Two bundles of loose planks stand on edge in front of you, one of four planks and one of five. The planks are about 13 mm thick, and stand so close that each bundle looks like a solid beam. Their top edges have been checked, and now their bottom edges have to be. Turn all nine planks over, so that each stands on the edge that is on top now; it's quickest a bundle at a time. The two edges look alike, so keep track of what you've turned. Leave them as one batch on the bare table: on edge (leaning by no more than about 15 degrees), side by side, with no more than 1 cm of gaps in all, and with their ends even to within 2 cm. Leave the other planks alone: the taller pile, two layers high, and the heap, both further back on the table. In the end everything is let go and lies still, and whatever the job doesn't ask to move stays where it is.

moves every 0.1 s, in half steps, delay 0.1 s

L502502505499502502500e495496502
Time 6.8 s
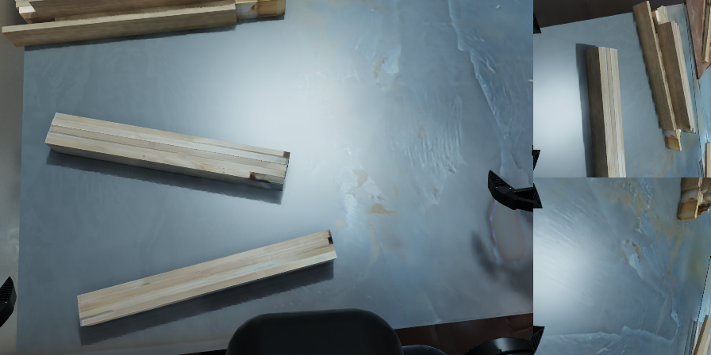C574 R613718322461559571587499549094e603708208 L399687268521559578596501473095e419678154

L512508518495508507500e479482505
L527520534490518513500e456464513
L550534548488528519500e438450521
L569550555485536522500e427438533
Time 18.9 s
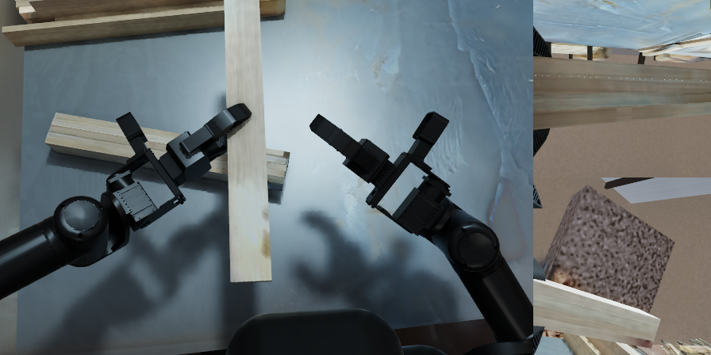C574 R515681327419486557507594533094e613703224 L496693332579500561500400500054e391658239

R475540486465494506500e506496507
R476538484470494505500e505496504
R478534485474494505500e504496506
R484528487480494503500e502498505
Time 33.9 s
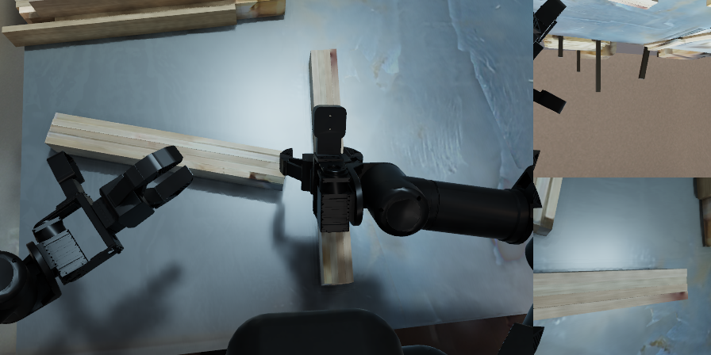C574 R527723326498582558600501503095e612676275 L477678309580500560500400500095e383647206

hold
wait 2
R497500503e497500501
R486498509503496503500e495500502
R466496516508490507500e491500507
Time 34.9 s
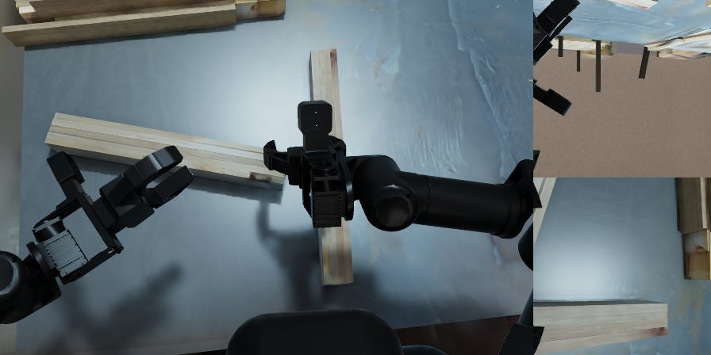C574 R513722333481575564598509519095e608676278 L477678309580500560500400500095e383647206

R408490532516466513500e471492523
R404492525517462511500e469490524
R404492520516460508500e464488525
R401496510514458508500e462488526
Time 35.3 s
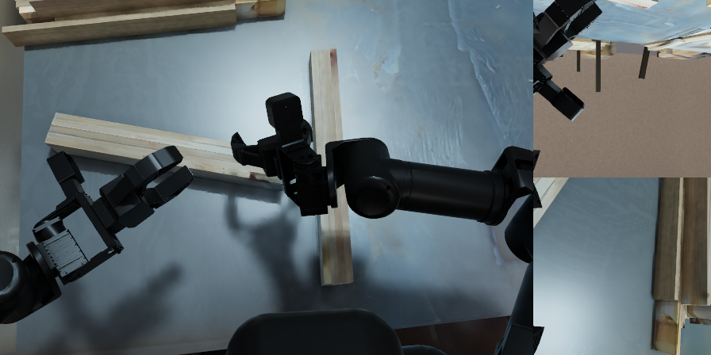C574 R495721338460565564590513543095e603674282 L477678309580500560500400500095e383647206

R405500506513456505500e460486525
R413508496511454500500e460484525
R422512491510454497500e460480525
R432516486509456495500e461480523
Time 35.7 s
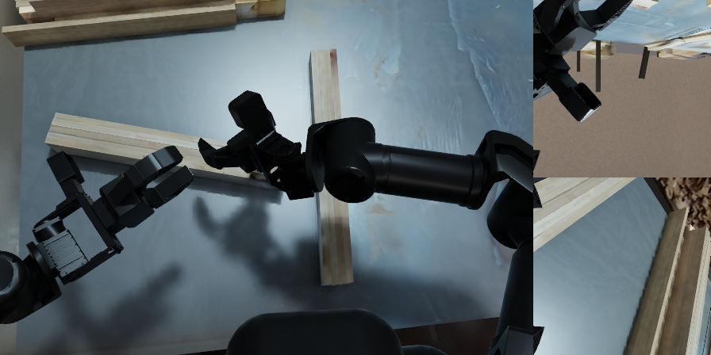C574 R476721338438559552570510571095e595671287 L477678309580500560500400500095e383647206

R445522482507456492500e461480521
R456526480504458489500e462480519
R470530484503462486500e463478518
R478528485501466486500e466480515
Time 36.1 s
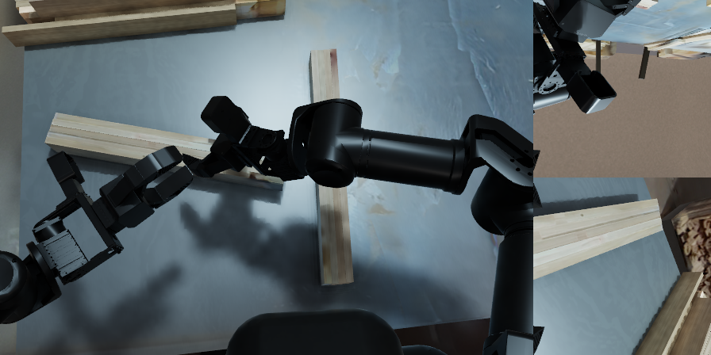C574 R465726333428561533544503590095e587667291 L477678309580500560500400500095e383647206

R488530487500470485500e470480512
R494524487499474487500e474482511
R501522492499480487500e479484509
R502518494500484489500e483488506
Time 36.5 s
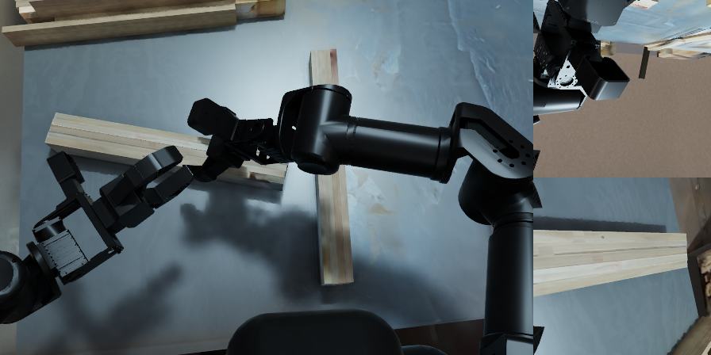C574 R463733330430569516522500598095e581663294 L477678309580500560500400500095e383647206

R501512496498488493500e488490504
R503508497500494496500e492494503
Re497496501
hold
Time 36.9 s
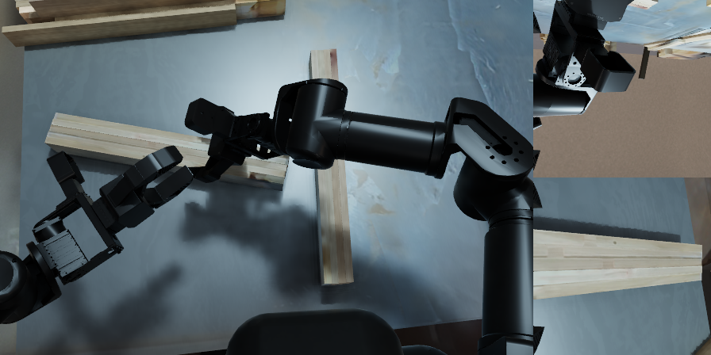C574 R463734330432572512517500599095e579662294 L477678309580500560500400500095e383647206

R497498497
R497498497
R497498497
R497498497
R497498497
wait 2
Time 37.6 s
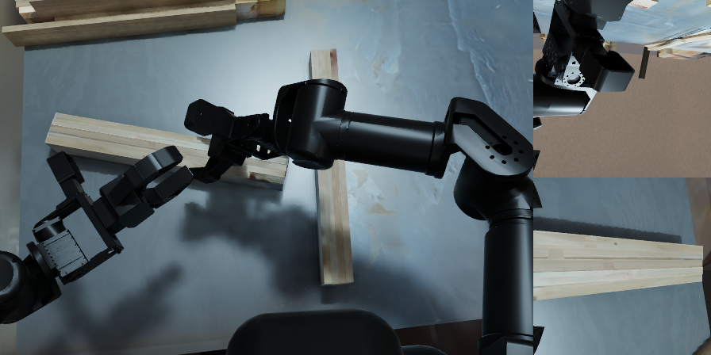C574 R463734329432572512517500599095e578662295 L477678309580500560500400500095e383647206

hold
R491508501
R482516502
R481524503
R483524506
R483524506
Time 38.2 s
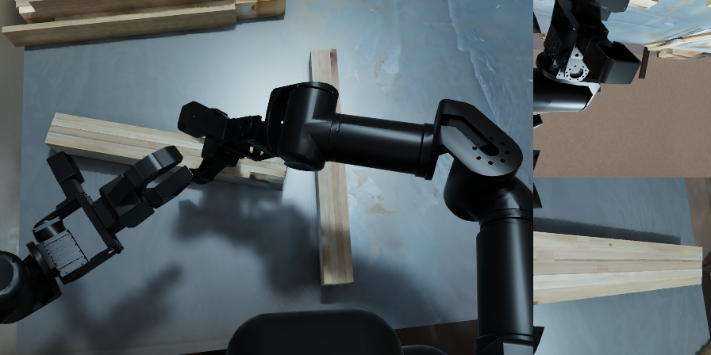C574 R459737329431572512517500599095e575663294 L477678309580500560500400500095e383647206

R488518504
R490520503
R485522505
R483524504
